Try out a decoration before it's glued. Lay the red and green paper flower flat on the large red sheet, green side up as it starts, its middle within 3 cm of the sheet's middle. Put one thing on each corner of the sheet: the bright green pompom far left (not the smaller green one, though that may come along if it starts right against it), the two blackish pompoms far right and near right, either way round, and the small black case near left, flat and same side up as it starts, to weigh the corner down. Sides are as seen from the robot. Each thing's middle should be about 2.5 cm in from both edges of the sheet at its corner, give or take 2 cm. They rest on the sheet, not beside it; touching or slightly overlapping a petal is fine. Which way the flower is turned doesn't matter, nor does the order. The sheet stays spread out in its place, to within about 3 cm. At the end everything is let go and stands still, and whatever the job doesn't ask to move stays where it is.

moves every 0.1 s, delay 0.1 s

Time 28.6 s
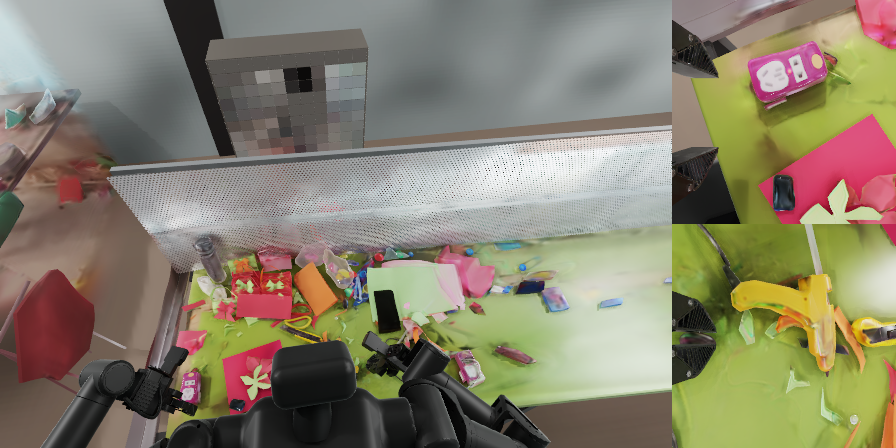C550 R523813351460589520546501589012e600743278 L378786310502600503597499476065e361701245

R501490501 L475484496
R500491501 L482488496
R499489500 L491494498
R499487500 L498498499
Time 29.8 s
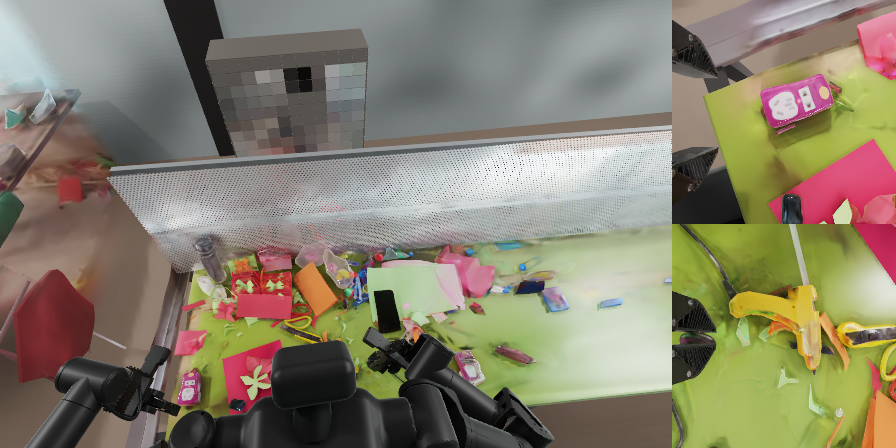C550 R524804350460589520546501589012e601742281 L370781308501600503597500476065e363688241

R500495502
R499497502
R499498501
R499498501
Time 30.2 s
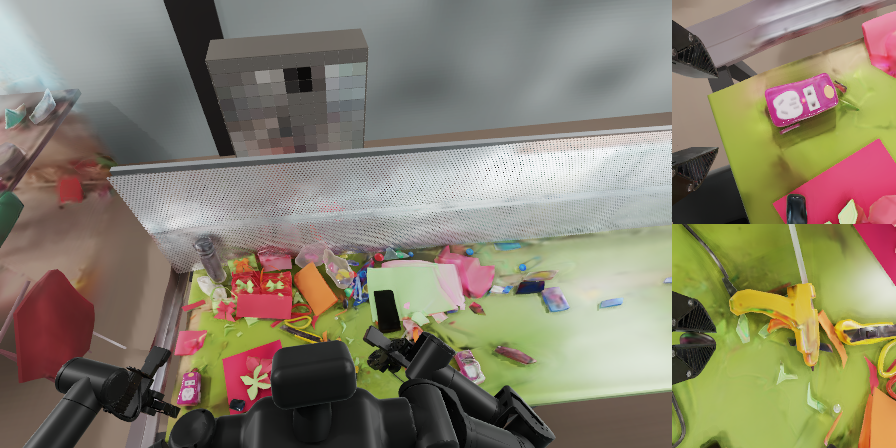C550 R524803351460589520546500589012e602741281 L370781308501600503597500476065e363686242

hold
hold
hold
hold
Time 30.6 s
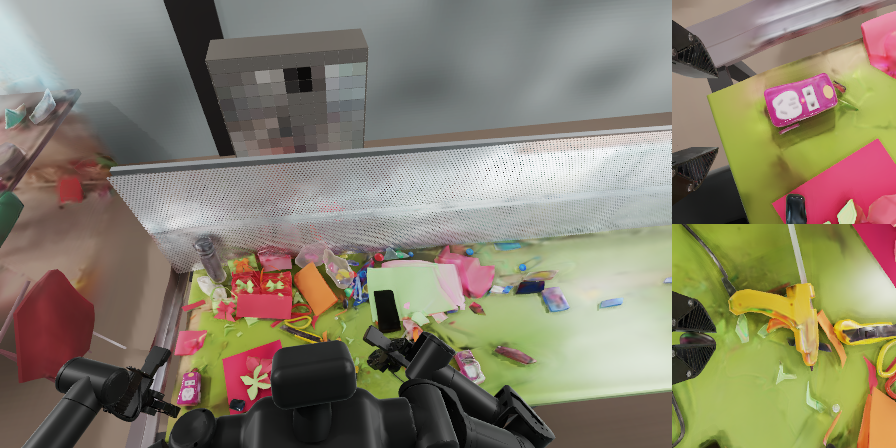C550 R524803351460589520546500589012e601742282 L370781308501600503597500476065e363685242

hold
R491493498
R481486496500501500500
R474483497501500502500
R477489499
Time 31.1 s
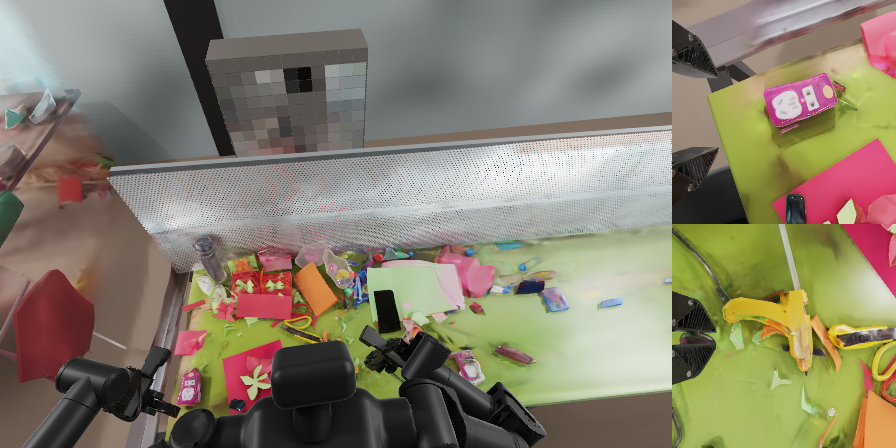C550 R517799349459589520546501589012e598745287 L370781308501600503597500476065e363685242

R485487498500501499500e508485542
R474476495499503498500e501485567
R467471497500504498500e496483575
R458466494500504498500e492481579
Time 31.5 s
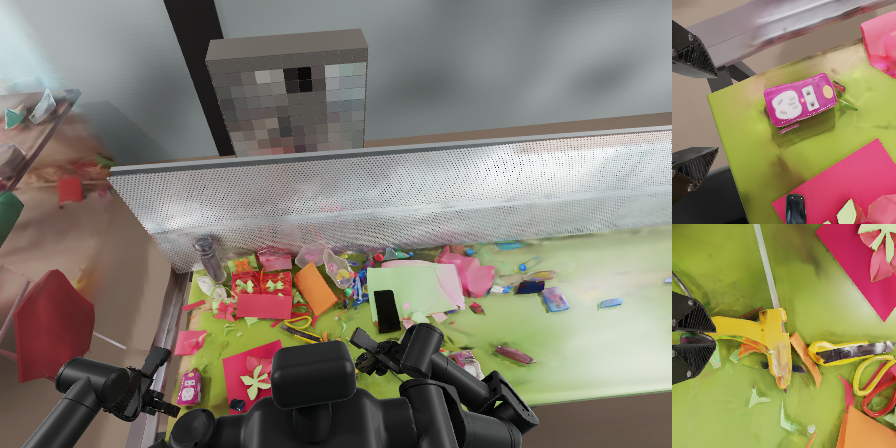C550 R511799347459589520546501589012e597745296 L370781308501600503597500476065e363685242

R455465492500504499500e489480578
R455474491500505497500e482486570
R458488491499505496500e474494559
R460501490498504496500e469503546
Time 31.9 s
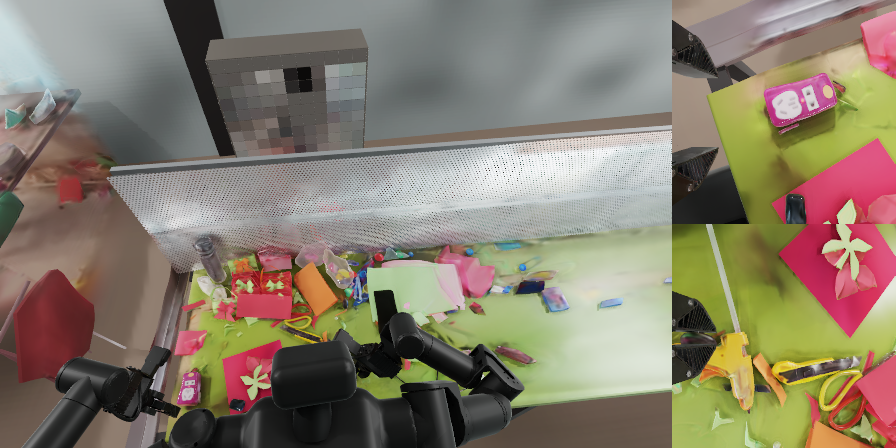C550 R494791344459588523551501586012e590744313 L370781308501600503597500476065e363685242

R462509489498501497500e468509532
R464511490
R465511490500501500500
R465511490
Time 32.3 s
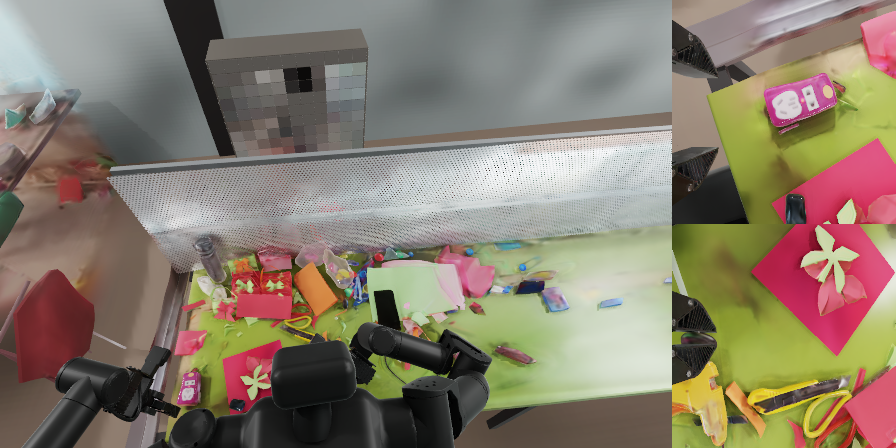C550 R481795341461589524552500585012e579748322 L370781308501600503597500476065e363685242

R464511489e470509513
R465511489499501500500e471505515
R466510492
R466511490500501499500
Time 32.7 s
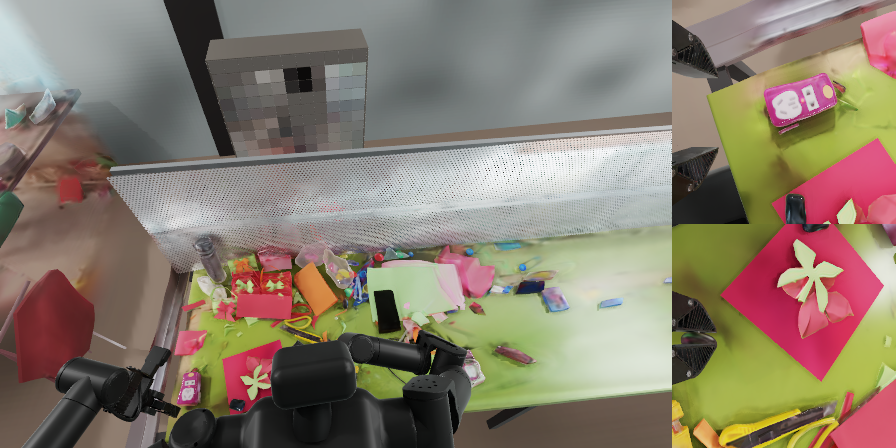C550 R466799337462589524553500584012e566753326 L370781308501600503597500476065e363685242

R466511491
R470515490e474505505
R476518492499501500500e481502505
R482517495
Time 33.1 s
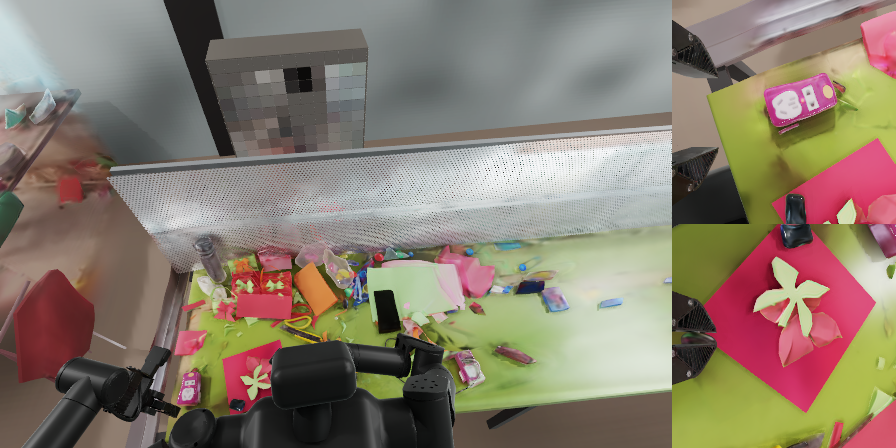C550 R454805334462589524555501584012e556755327 L370781308501600503597500476065e363685242

R486514496
R489511496
R494507496
R496507497e498497505
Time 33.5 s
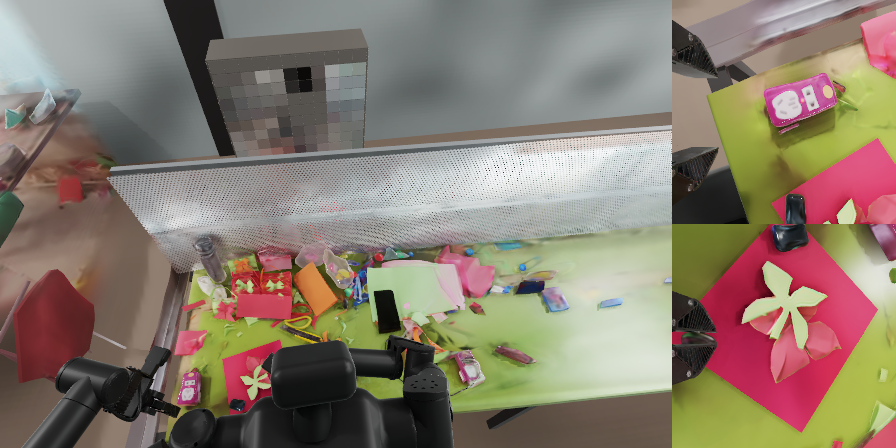C550 R451808333462589524554500584012e552756327 L370781308501600503597500476065e363685242

R497509498e499496506
R499509500
R499508500
R498508499
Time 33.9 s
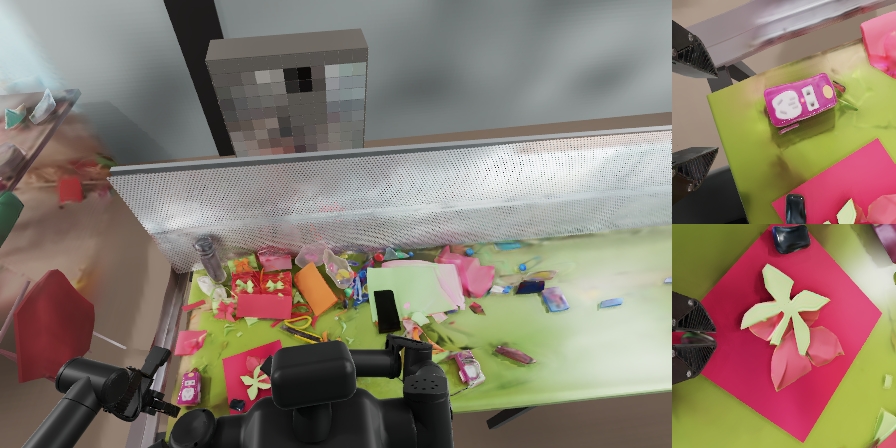C550 R450811333462589524555500584012e552755328 L370781308501600503597500476065e363685242

R498506498
R500506498
R500506499e501497504
R501505499500501500526e501497504
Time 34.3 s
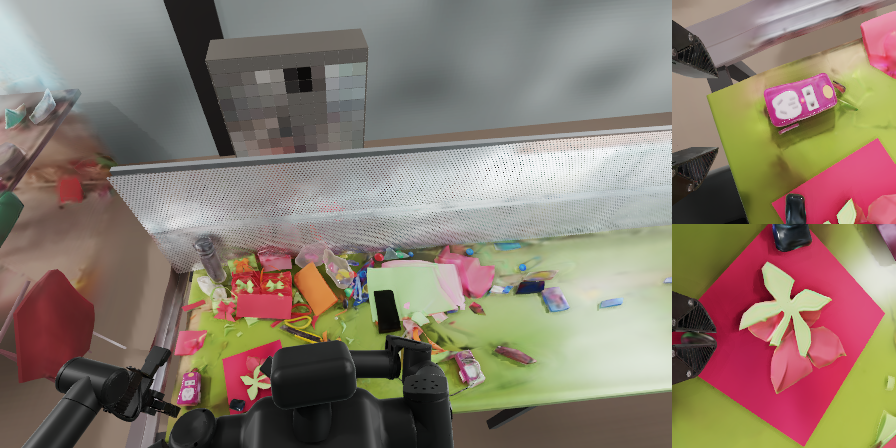C550 R449812332461589524555501584012e551755328 L370781308501600503597500476065e363685242

R502503501500500499526
R501502500500500499520
R500501500500500500508
hold
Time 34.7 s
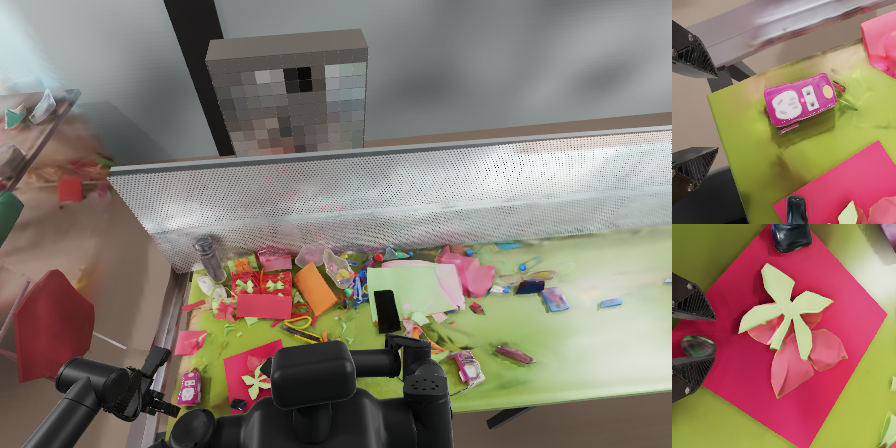C550 R449813332462589524555501584035e552754329 L370781308501600503597500476065e363685242

hold
hold
hold
hold
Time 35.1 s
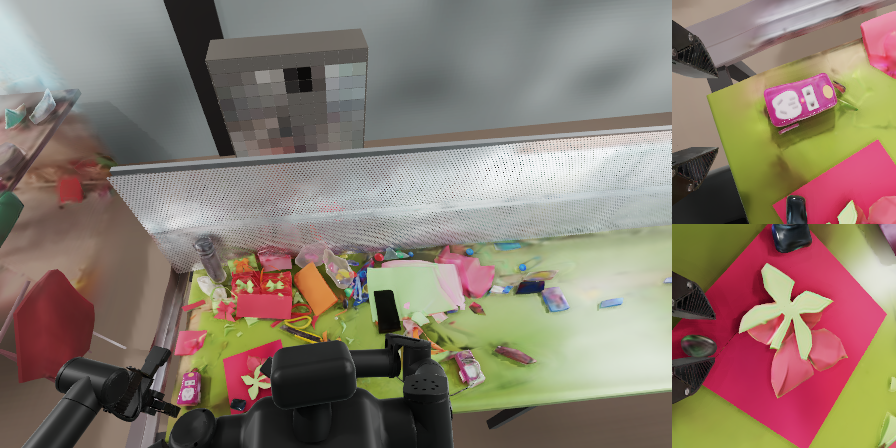C550 R449813332462589524555501584036e552754329 L370781308501600503597500476065e363685242

hold
hold
hold
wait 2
R500484500
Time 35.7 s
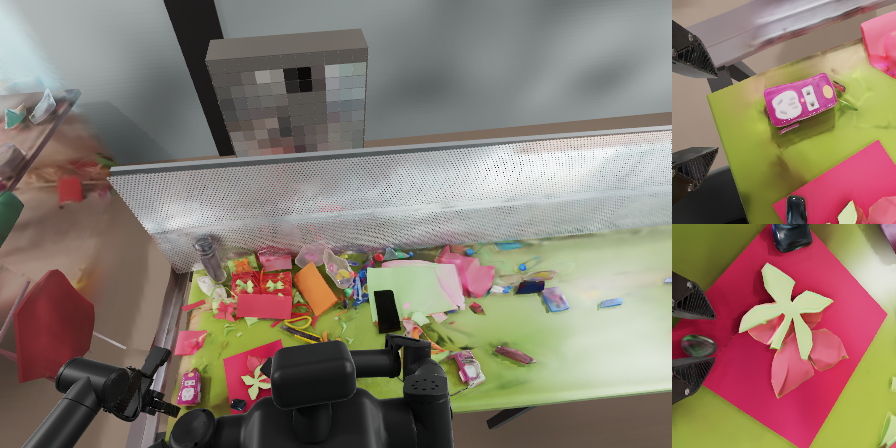C550 R449813332462589524555501584036e552754330 L370781308501600503597500476065e363685242

R500468500
R505464514501503500500
R512470525500506499500
R522470536498509498500e516473525
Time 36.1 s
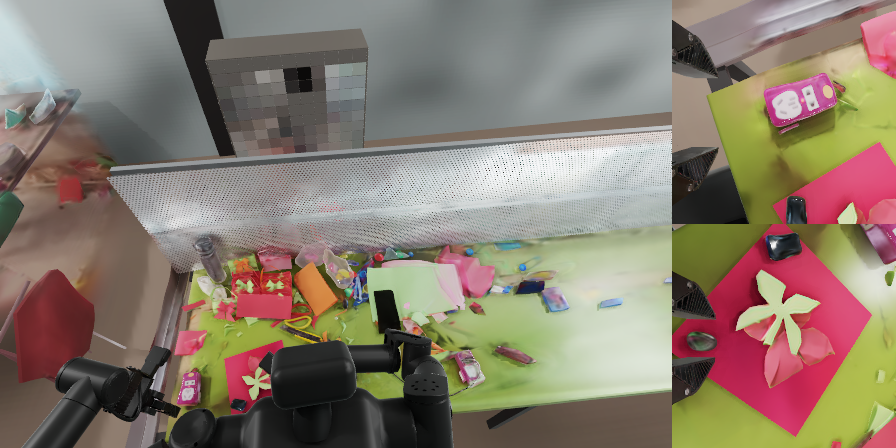C550 R452802334465591524558501582036e553750333 L370781308501600503597500476065e363685242

R527465541498510498500e520465530
R527473544500509498500
R523484538500508498500
R521491532499507498500e517474514
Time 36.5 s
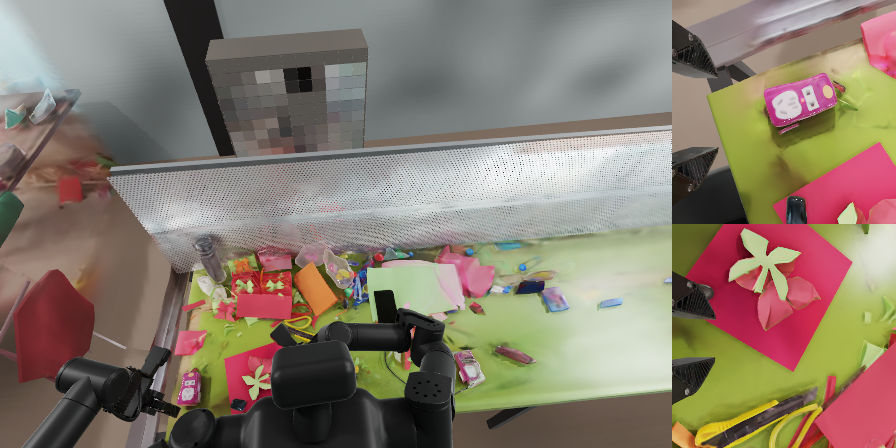C550 R462793348470593524568503574036e560741341 L370781308501600503597500476065e363685242

R521496532499507498500e518472514
R524501535500507497500
R523503533499507498500
R522503532499506498500
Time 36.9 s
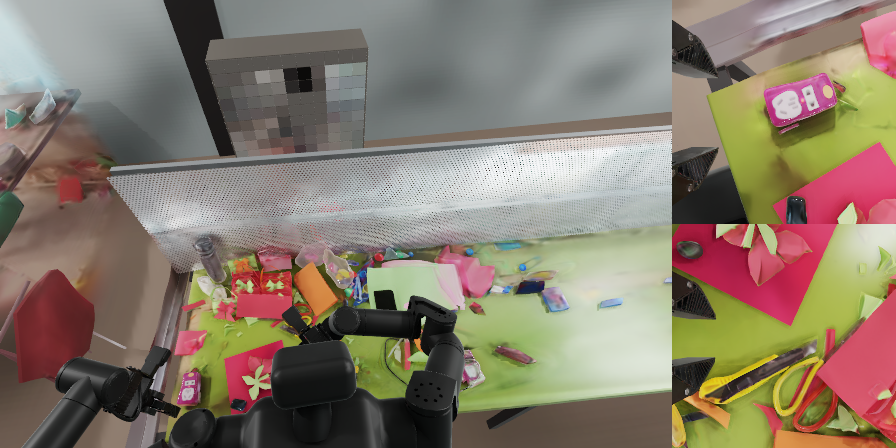C550 R470793360475594524574503567036e566733344 L370781308501600503597500476065e363685242

R523502533499507498500e513480506
R522502532498507498500e512479506
R524502533499507498500
R523503532499507498500
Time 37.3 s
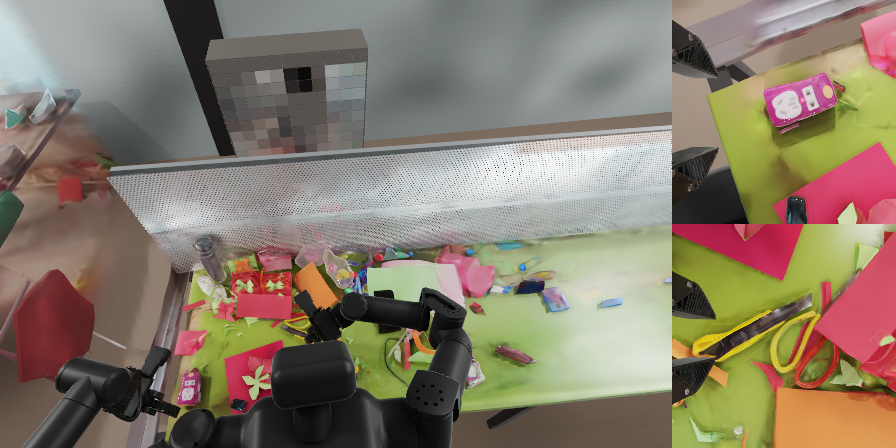C550 R479795372479595523580503560036e570727345 L370781308501600503597500476065e363685242

R523503531499507498500
R522502532498506498500
R523502532498507498500
R522502533499507498500
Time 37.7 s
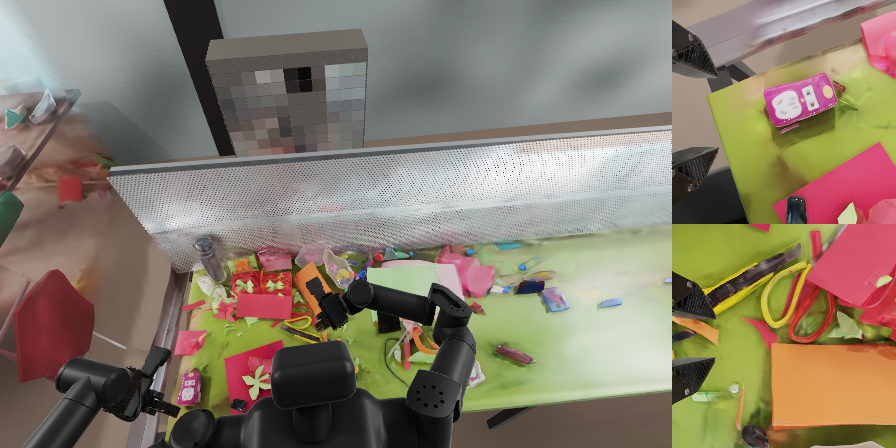C550 R489798385485596521586502551036e572724346 L370781308501600503597500476065e363685242

R522502531499507498500
R522502531498507498500
R519501529498506499500
R511499520500504499500
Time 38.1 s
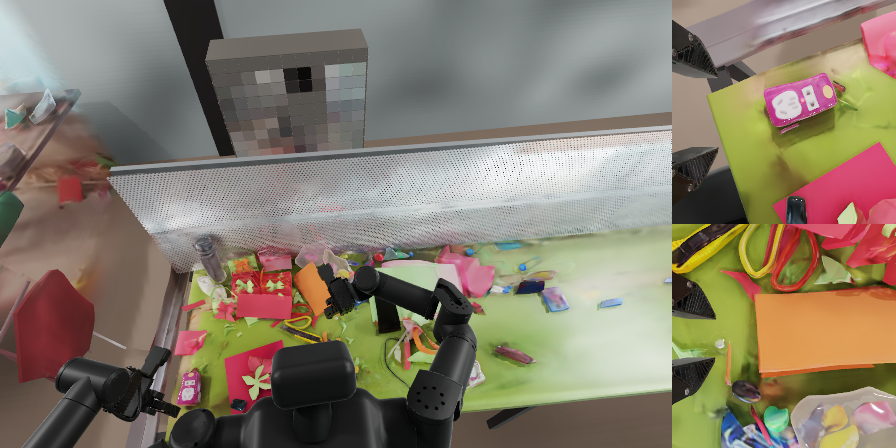C550 R496799395489597520590502544036e572722347 L370781308501600503597500476065e363685242

R509499516500503499500
R508500515499503499500
R510500516500503499500
R506499512500502500500
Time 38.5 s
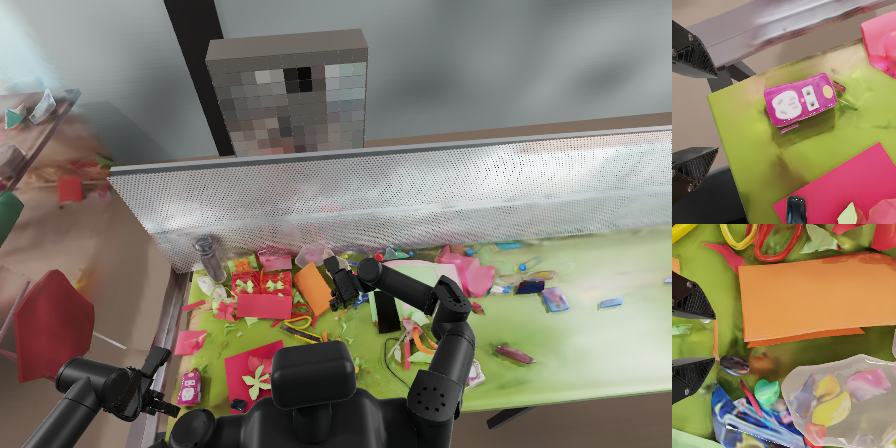C550 R500800401491598520592501540036e571720348 L370781308501600503597500476065e363685242

R505499510
R504499509500501500500
R503499507500501499500
R503499507500501499500
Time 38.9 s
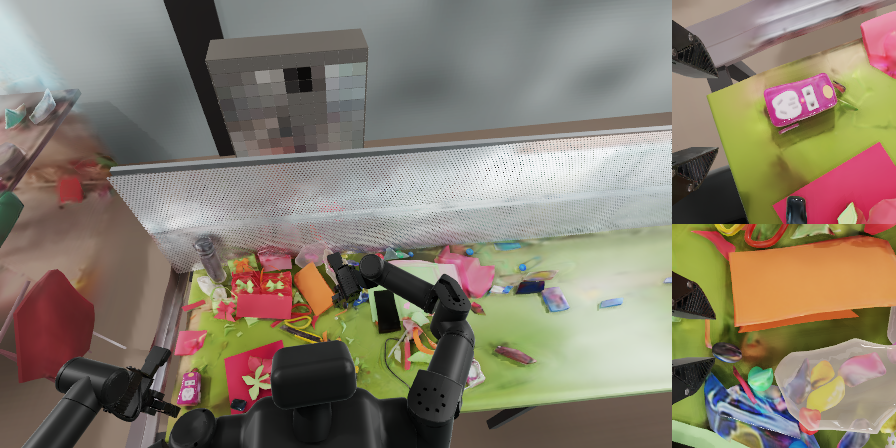C550 R502800404492598519592500538036e570720349 L370781308501600503597500476065e363685242

R503499507
R503498507500501500500
R502498505
R499498502
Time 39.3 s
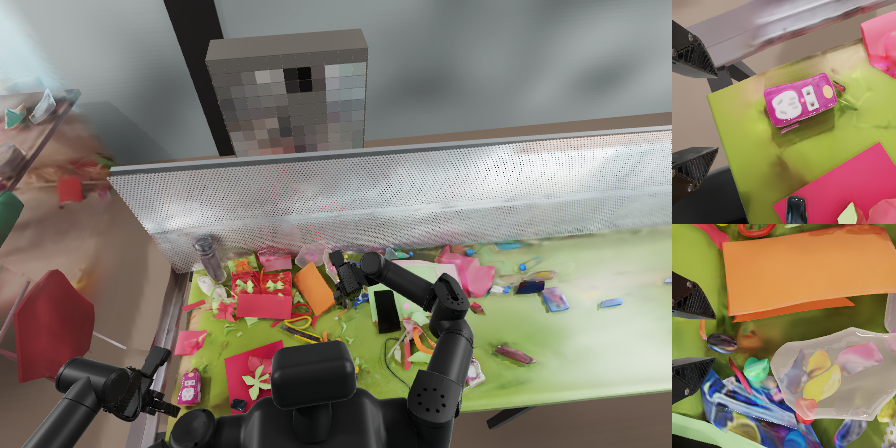C550 R504801406492598519593500537036e569719349 L370781308501600503597500476065e363685242

R498498501
R498498501
R499498501
R499498501
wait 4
R498511505
R497522509
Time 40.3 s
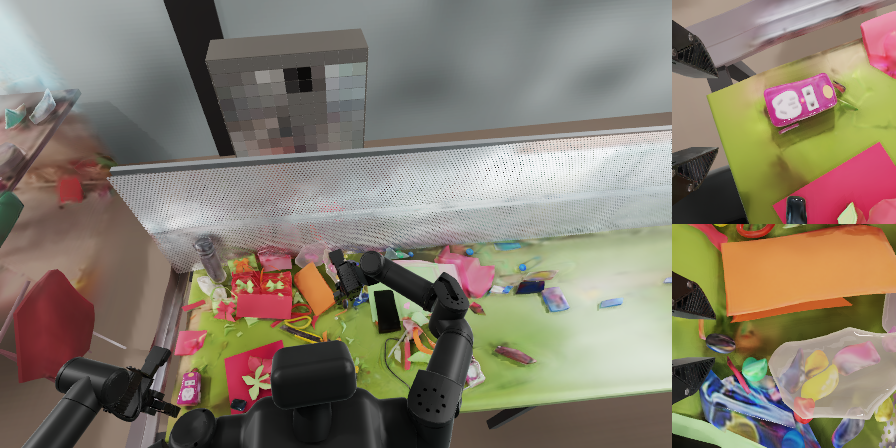C550 R503801407492598520593500537036e568720350 L370781308501600503597500476065e363685242

R498525504
R500522499
R500515498
R500511498
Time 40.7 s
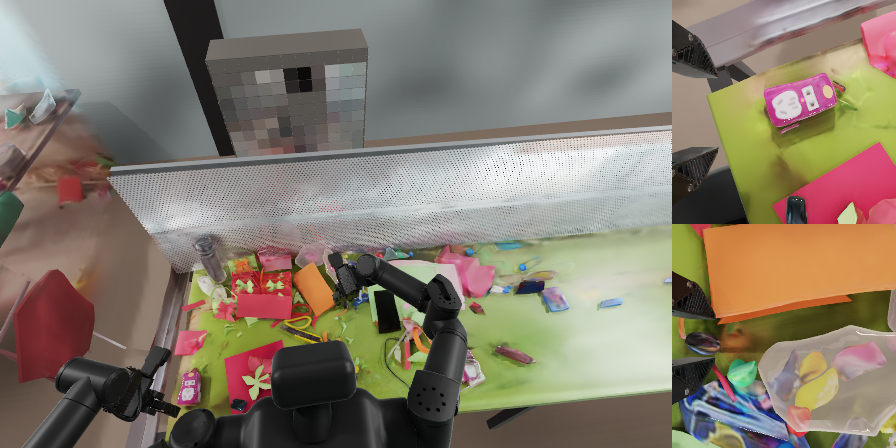C550 R503809408492598519593500537036e565722350 L370781308501600503597500476065e363685242

R500506499499501500472
R500504499499501500472
R500502499500500500479
R500502499500500500493
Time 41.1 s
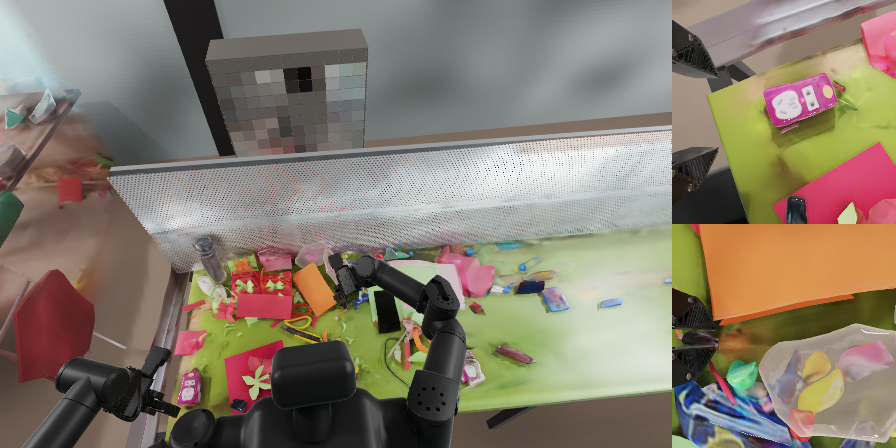C550 R502810408492598519593500537009e564722350 L370781308501600503597500476065e363685242

R500502499
R501502499
hold
hold
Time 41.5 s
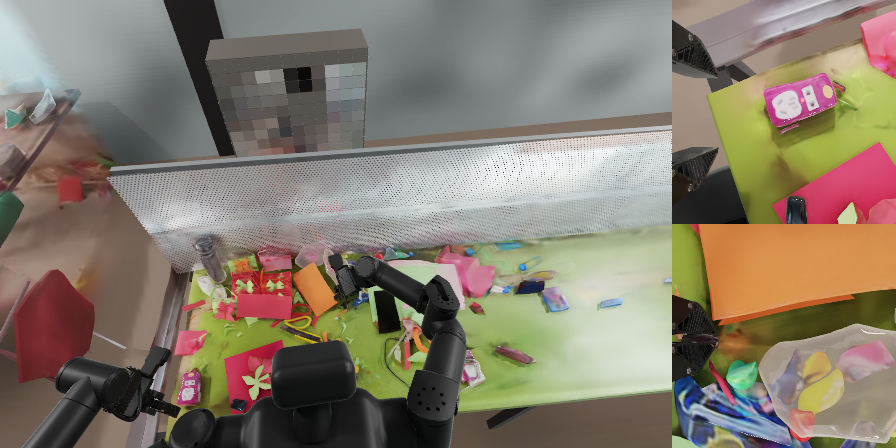C550 R503810408492598519593500537007e565722350 L370781308501600503597500476065e363685242

R500493499
R500486500
R500472502
R500462503
R500473504
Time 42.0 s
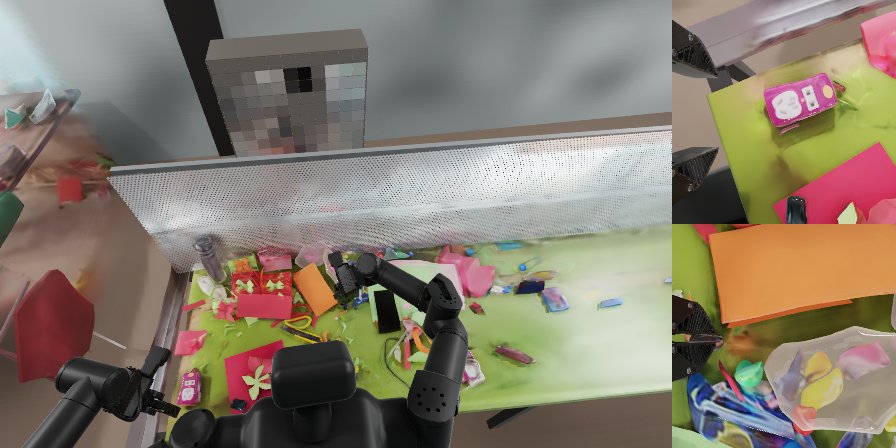C550 R502801407492598518593501536007e566720350 L370781308501600503597500476065e363685242

R500489504
R501498501
R501498501
R501499501
R500499501e499504499
hold
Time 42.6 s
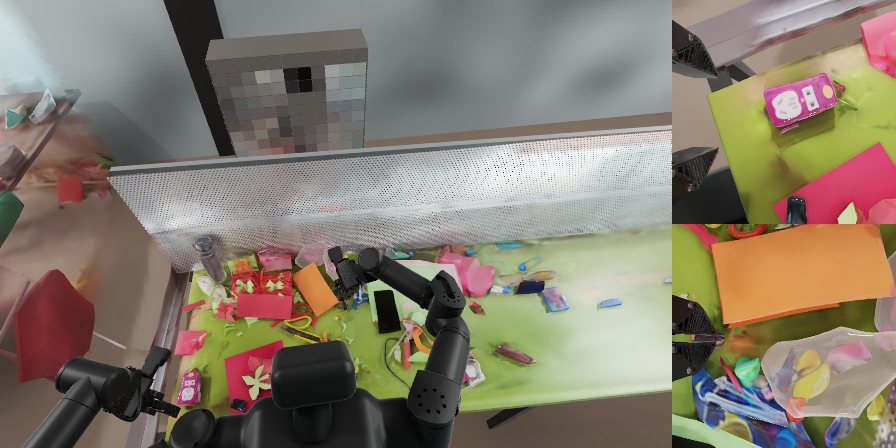C550 R503799408492598519593500537007e567719351 L370781308501600503597500476065e363685242

hold
hold
hold
hold
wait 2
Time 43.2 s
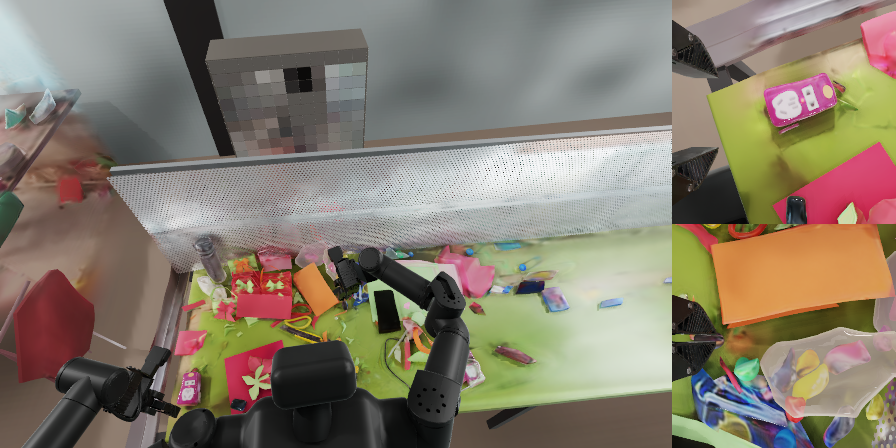C550 R503799408492598519593500537007e566719351 L370781308501600503597500476065e363685242

hold
R500504499499494499530
R500508498497489498530
R499513498496488498523
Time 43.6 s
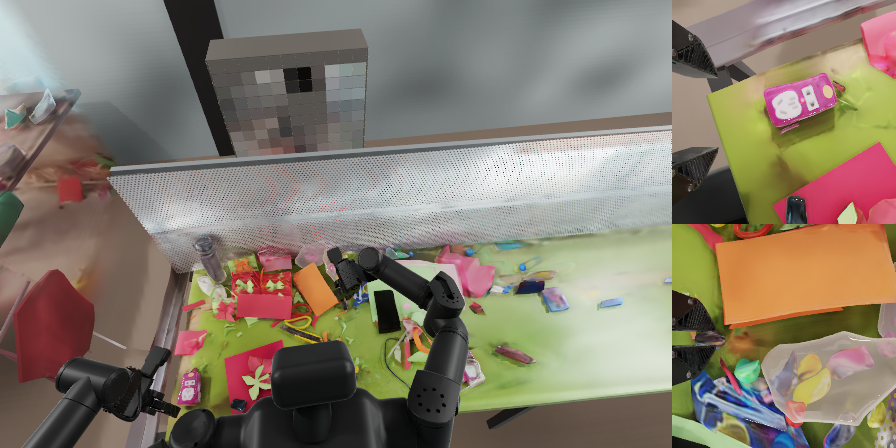C550 R502802407492599515589500546031e564719351 L370781308501600503597500476065e363685242

R499515499497489498509
R500515498498490498500
R499511499498493499500
R500508500499497500500
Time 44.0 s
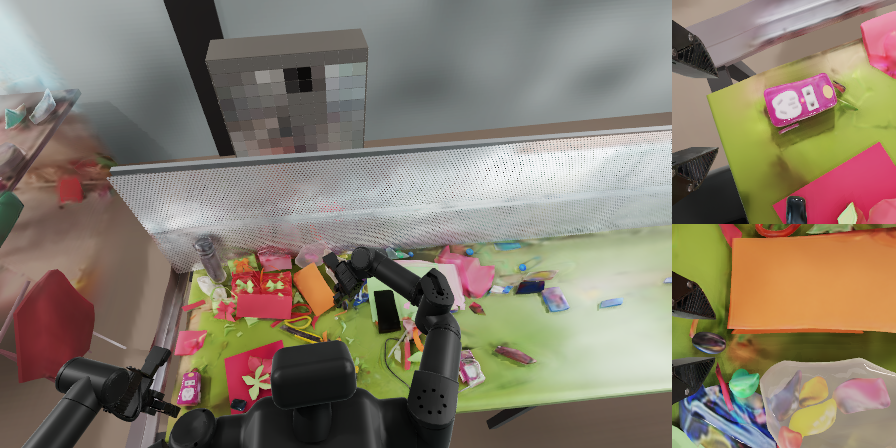C550 R502807406492599511583500556036e560718353 L370781308501600503597500476065e363685242

R500507501
R500507500
R500508499
R500507500
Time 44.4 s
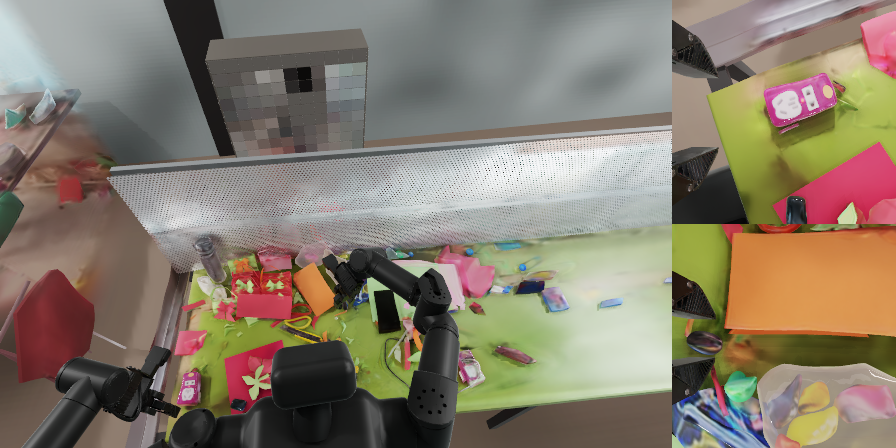C550 R502810407492599511582500557037e559719353 L370781308501600503597500476065e363685242

R500506500
R500506499e499496501
R500505499e500496501
hold
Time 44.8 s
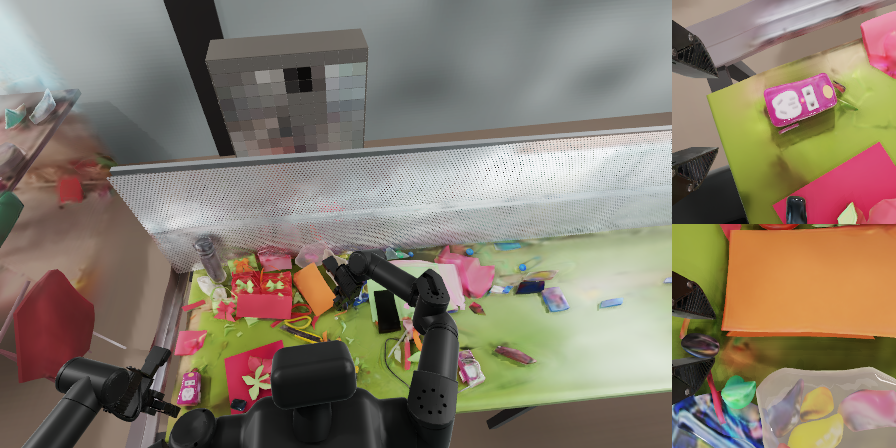C550 R502813406492599510582501557037e558719353 L370781308501600503597500476065e363685242

R501498502
R501498502
R501499502
R500499501
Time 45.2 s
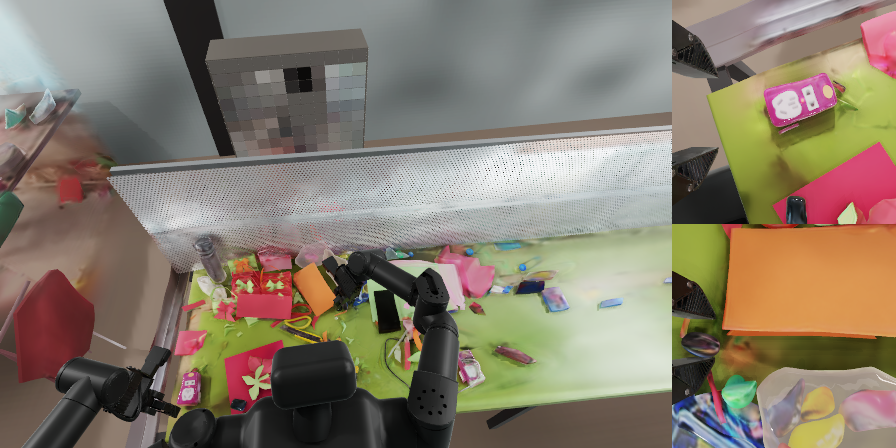C550 R502812406492599511582501557037e558718353 L370781308501600503597500476065e363685242

hold
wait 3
R501500500500500500471
R501500500500500500471
R501493500500500500478
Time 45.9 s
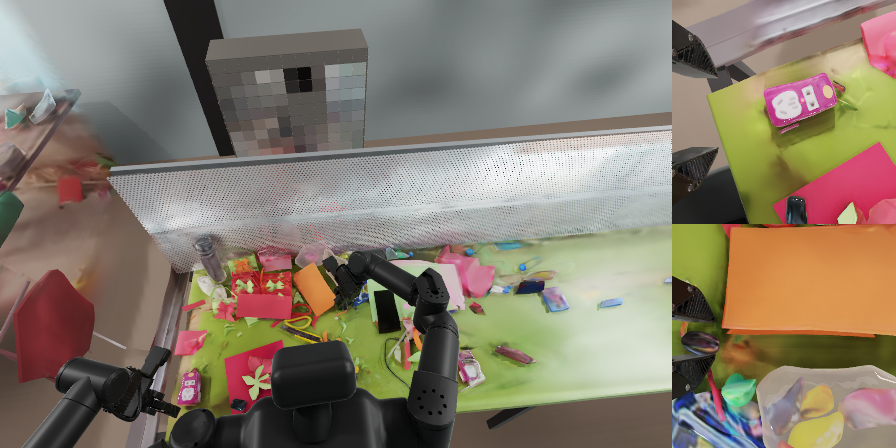C550 R503812407492599511583500556015e559718353 L370781308501600503597500476065e363685242

R500486500500500500493
R500474501
R499465501
R499475502
